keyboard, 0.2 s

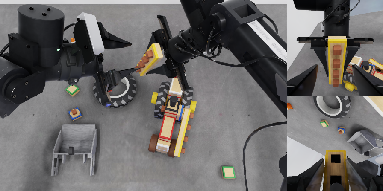R 14 476 367, -68 73 9, 30 39 -87, 31. L -23 394 323, 81 40 43, 29 36 -89, 51. Camera 716, 1 86 51, 100 -1 0

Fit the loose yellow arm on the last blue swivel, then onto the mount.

R> a4 f5 w1 k1 j1 x31
